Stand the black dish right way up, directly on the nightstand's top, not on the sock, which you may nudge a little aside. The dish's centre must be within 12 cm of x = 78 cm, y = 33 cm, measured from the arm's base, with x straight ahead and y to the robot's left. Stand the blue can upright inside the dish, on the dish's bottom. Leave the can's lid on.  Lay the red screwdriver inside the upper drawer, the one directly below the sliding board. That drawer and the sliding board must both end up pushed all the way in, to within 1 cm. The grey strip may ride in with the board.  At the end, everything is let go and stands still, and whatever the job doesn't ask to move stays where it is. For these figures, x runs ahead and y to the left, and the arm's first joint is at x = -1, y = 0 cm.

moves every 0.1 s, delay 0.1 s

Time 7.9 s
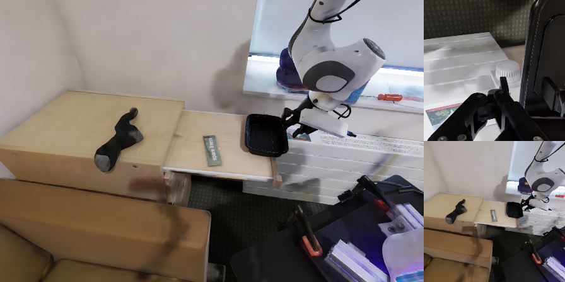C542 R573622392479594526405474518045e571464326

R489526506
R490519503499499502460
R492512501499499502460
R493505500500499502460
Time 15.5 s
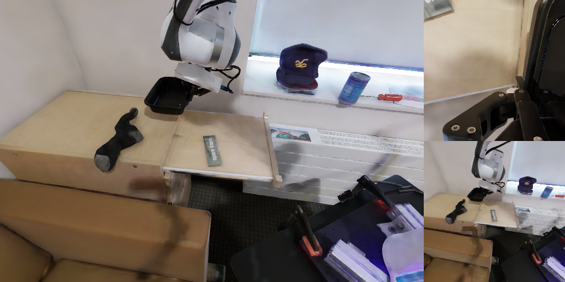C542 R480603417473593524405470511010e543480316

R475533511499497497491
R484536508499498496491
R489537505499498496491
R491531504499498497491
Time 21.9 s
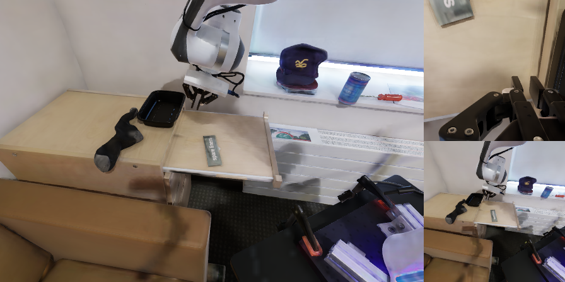C542 R489612416473596511405472511018e546483322

R550497468489495503500
R550496469490495504500
R549496469491495504500
R550496470491496504500
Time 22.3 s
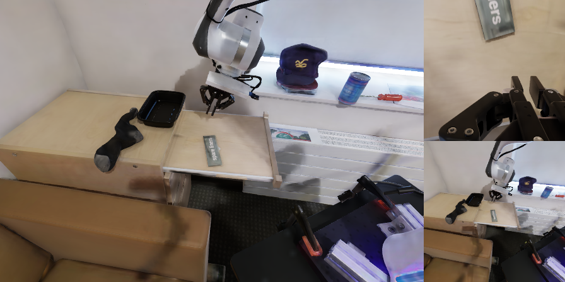C542 R503615411471596500405471510018e553478326

R550496470492497504500
R549496471493497504500
R549496471494498505500
R549497472495498505500
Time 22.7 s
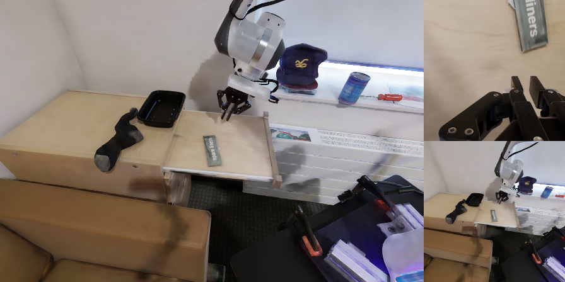C542 R518617406468594492406469511018e560475329

R548497473496498505500
R549497473496499505500
R548497473497499506500
R548496474498500506500
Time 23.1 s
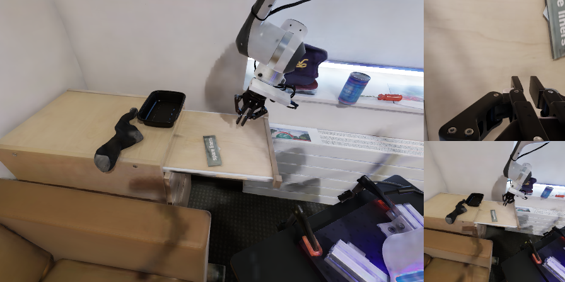C542 R532620402464593487407466512018e566473331

R548496474498500506500
R548496475498500505500
R547497475498500505500
R547497475498500505500
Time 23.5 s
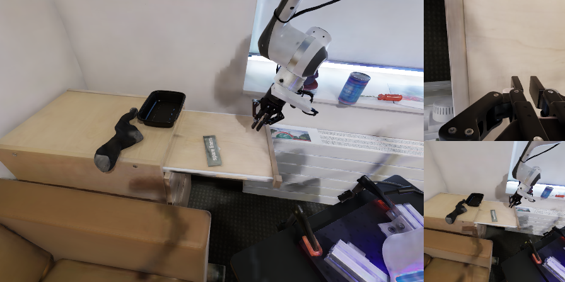C542 R546622399460590485409462513018e573471334

R547497475498500505500
R547497476499500505500
R547500477499501505500
R547503477499501505500
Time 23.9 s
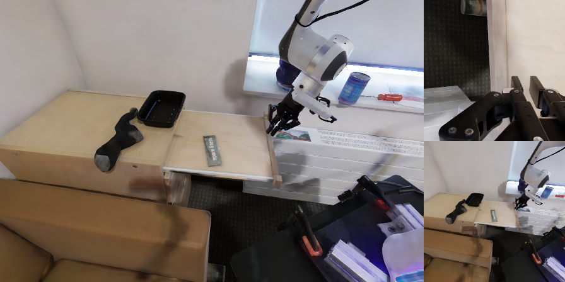C542 R560624395456588483411458515018e580471336

R543504478499501505500
R533517481499500503500
R523531485
R513530487
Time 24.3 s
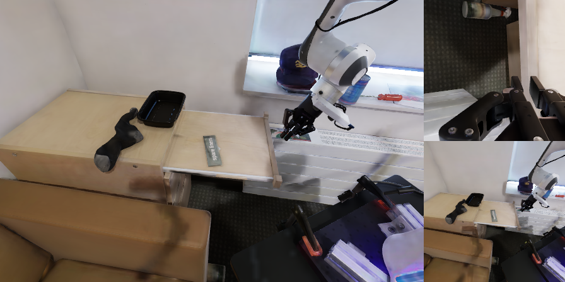C542 R572627391451586483413453516018e585472339

R500530491
R491527496
R484518500
R481512501
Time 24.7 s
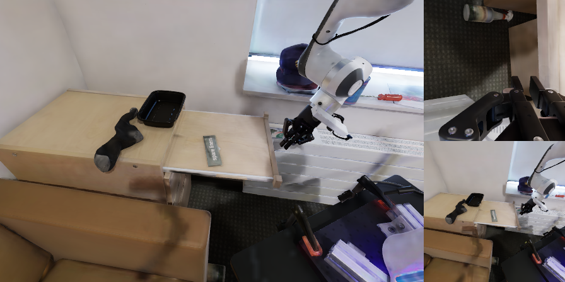C542 R571635389450584481414452517018e585477343

R480507502502500499500
R480504502
R472503502503502504500
R463502502504502508500
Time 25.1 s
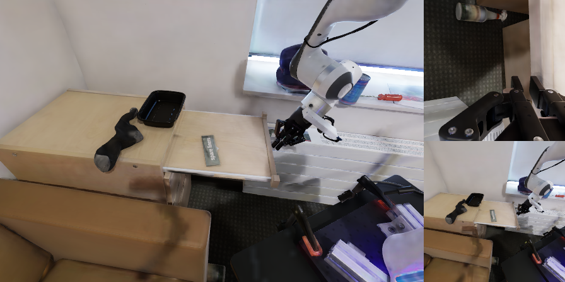C542 R564636390447583482415450516018e584479344

R468503501504502507500
R466502502504502510500
R464502502505502512500
R466501502505502512500
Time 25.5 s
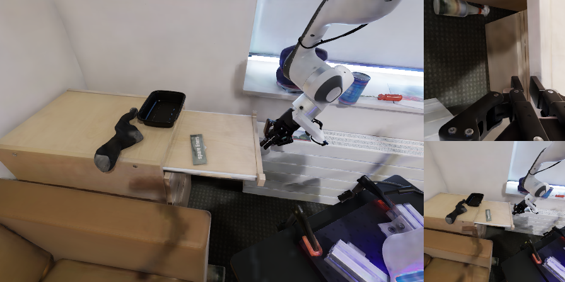C542 R552636391440578486421442516018e583481345

R463501502505502513500
R460501502505502514500
R463501501504502513500
R460501501504501514500
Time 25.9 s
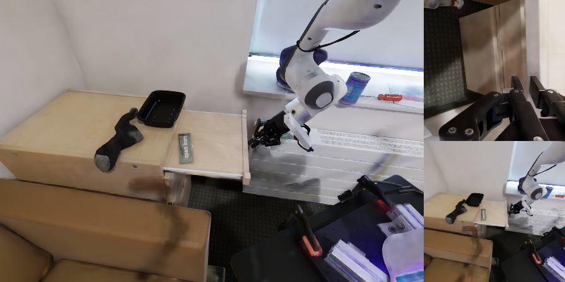C542 R540636392429570492430430515018e585484347

R458502501505501515500
R462502501505502513500
R460503501505502514500
R459503500505502514500
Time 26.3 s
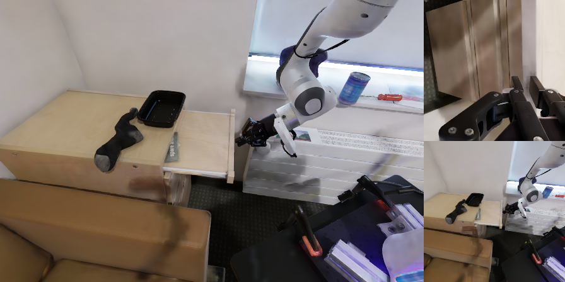C542 R527636394419558496442420513018e586489350

R462503500504502513500
R461504500504502513500
R459506500504502514500
R463506499504501512500
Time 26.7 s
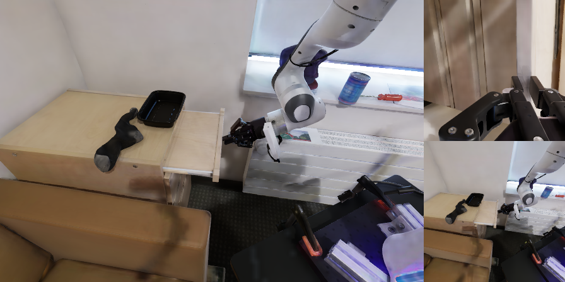C542 R514635396411545501455411511018e586495352

R460508498504501513500
R459508498504502513500
R461508498504502512500
R458508499504502513500
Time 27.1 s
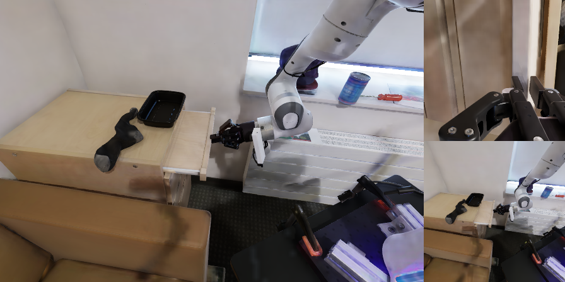C542 R502634397405531504469405508018e586503355

R456508499505502514500
R461508499504502512500
R463508498504501511500
R464509497504501511500
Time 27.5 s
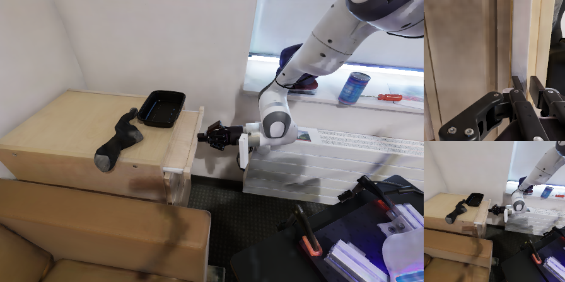C542 R490634398402517508484401504018e585513356

R475509496502501507500
R479510495501500503500
R481510493
R481508493
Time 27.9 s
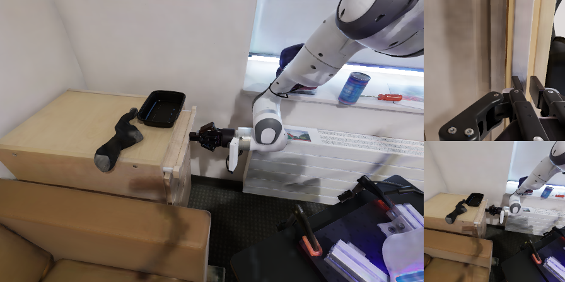C542 R483634400401507511493400501018e584521357

R478508491
R479509490500498497500
R481511488499498497500
R483513488499498496500
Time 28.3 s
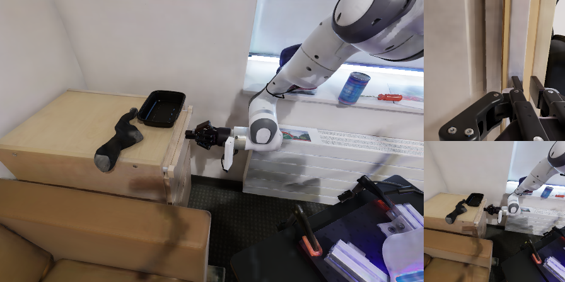C542 R478633401401505511495400500018e582523356

R485514488499498495500
R486514488499498495500
R486514488499498495500
R485514488498498495500
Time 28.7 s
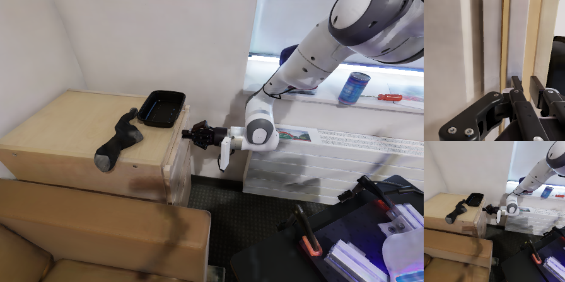C542 R475633402401504511496400500018e581524356

R485514488498498495500
R487514488498498495500
R488514487498497495500
R488513487498497495500
R488513487498497495500
R488513487498497495500
R488513487498497495500
R488513487498497495500
R488513487498497495500
R494513485498497497500
R500513484499497498500
R504512483499497499500
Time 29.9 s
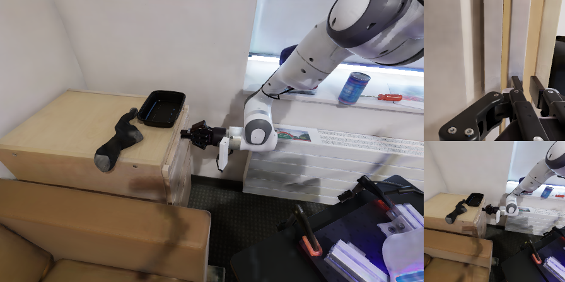C542 R474633402401504512496400500018e581525356

R506511480499497506540
R508510478500497510540
R509511477501497512540
R508513476502496514540
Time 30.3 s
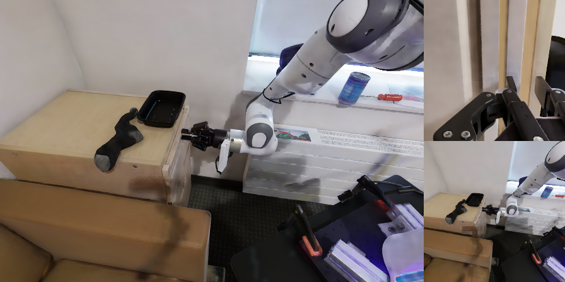C542 R475632401401497512504400500035e582529356

R505512475502496516540
R502511477502496513540
R499512478502496510532e493533491
R497510479502495509523e490528491
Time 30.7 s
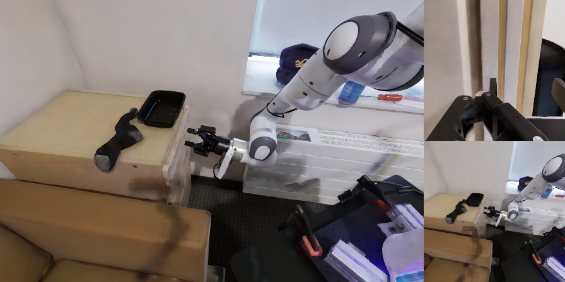C542 R478633399403480513520402498071e584539355

R496509481501495505514
R495510482501494501505
R494511482500494498500
R494510482500494497500
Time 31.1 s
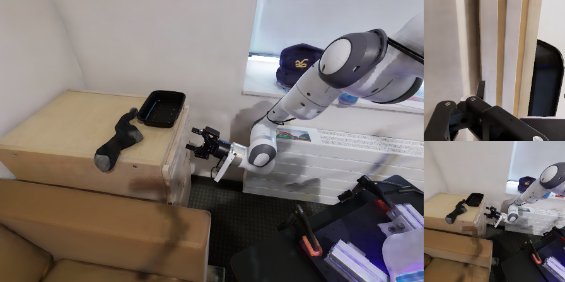C542 R479633398405472514528404496090e584545354

R494509482500494497500
R494510481500494497500
R494510481500494497500
R494510480499494497500
R495510480499494497500
R495511480499494497500
R495510480499494497500
R495510480499494497500
R495510480499494497500
R495510480499494497500
R495510480499494497500
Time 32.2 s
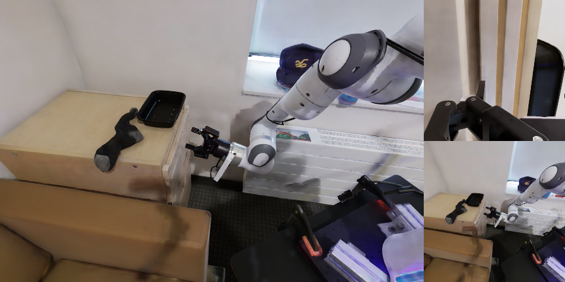C542 R479633398405472514528404496090e584545353

R496509483499494498500
R497505488499496498500
R499502494499497499500
R501500498
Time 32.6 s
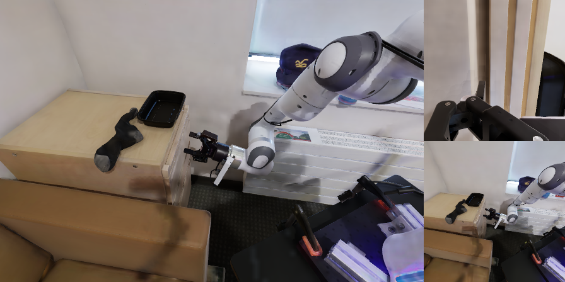C542 R477635394404474510526403497090e582545353

R502500499
R502500499
hold
hold
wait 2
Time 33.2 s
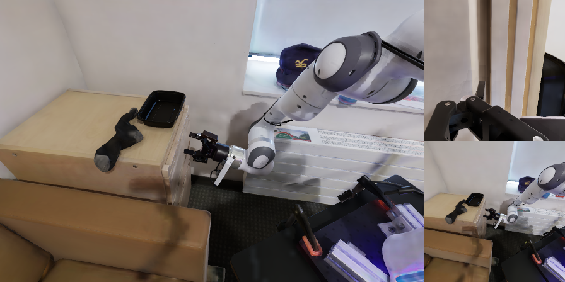C542 R477636394404474509526403497090e582545353

R496498500
R491498501
R486497502
R482498502
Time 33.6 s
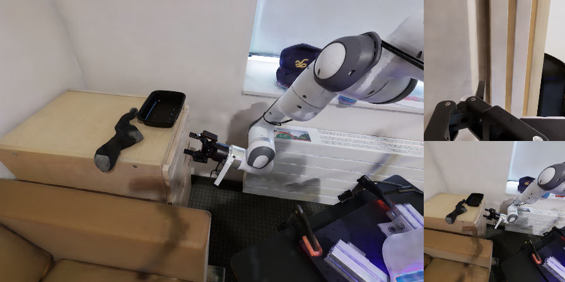C542 R477635393404474509526403498090e581545353

R482497503
R483497504e485497497
R486496505e486494497
R489495506499503499500
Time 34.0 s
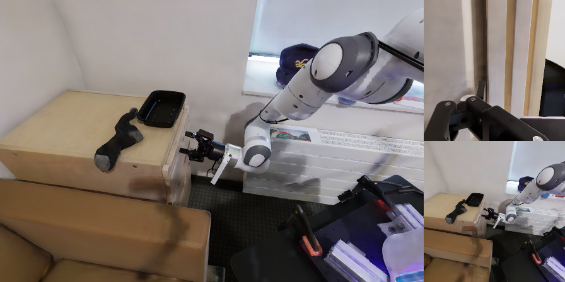C542 R473634393404473506527404498090e579545352

R493489505
R496483506
R499480506499503499500
R500476504499503499500
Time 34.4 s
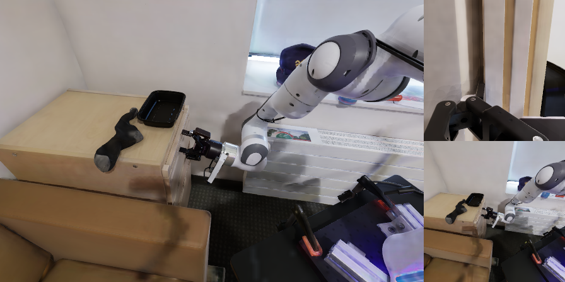C542 R470632393404474506526404498090e577544352

R500476504499503500500e496471505
R500476504e496473505
R500476504
R499476504500502502500
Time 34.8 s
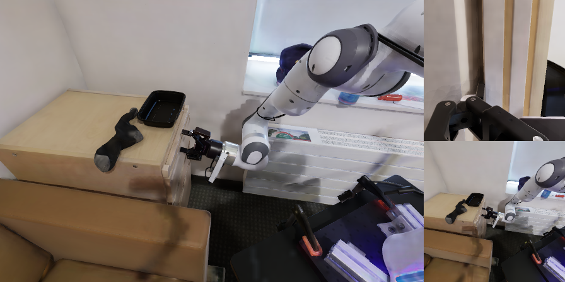C542 R470632393403476507524403498090e576541352

R500476504500502503500
R500476504500502503500
R499476504500502504500
R498476504500502504500
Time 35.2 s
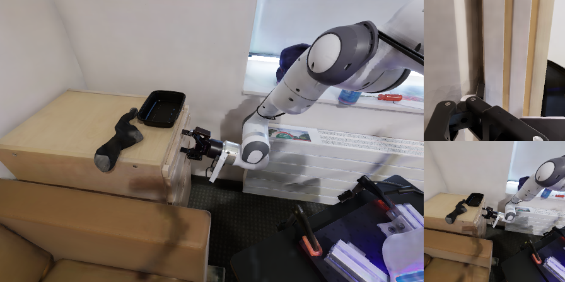C542 R471632393403478507522403498090e575540352

R498476504500502504500
R498476504500502504500
R507476503500502504500
R515476503500502504500
R529477501500502504500
R541477500500502505500
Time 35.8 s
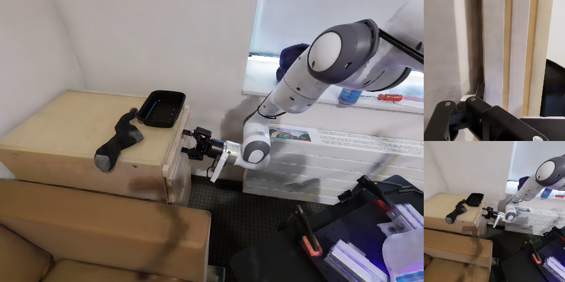C542 R472632393403478507522402499090e576539353

R551477499500503505500
R556477498501502505500
R545477499502502504500
R545477499502502504500
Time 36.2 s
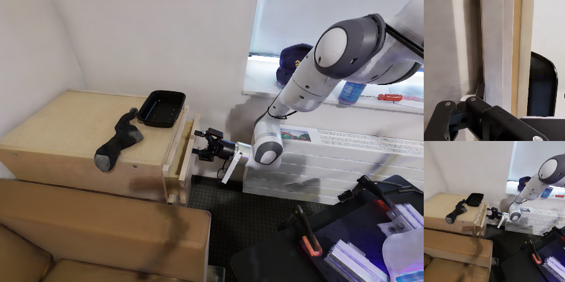C542 R484633392403478507522402500090e580536355

R545477499502502504500
R535477500502502504500
R539477500502502504500
R543477499503503505500
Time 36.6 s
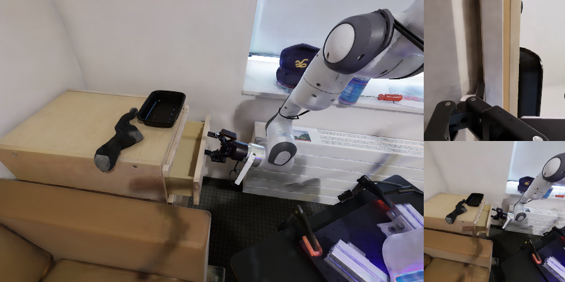C542 R495633391403478507522402501090e585534356

R536477500503502505500
R541477499503503505500
R545478499503502505500
R537478500503502504500
